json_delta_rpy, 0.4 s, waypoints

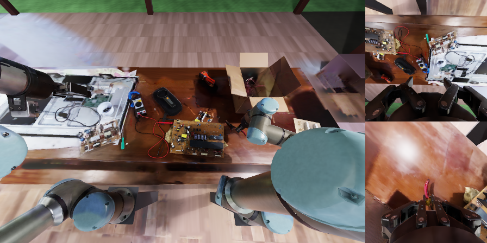R 422 -357 40, 12 -1 -99, -62 78 -8, 17. L 372 392 425, 47 0 -88, -2 100 -1, 88. Camera 75 2 775, 48 1 -88, 1 -100 -1

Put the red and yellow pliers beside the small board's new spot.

{"right": {"position": {"x": -11.1, "y": -1.5, "z": 51.7}, "rotation": {"roll": -0.1, "pitch": -0.4, "yaw": 0.0}, "grip": 0.00}}
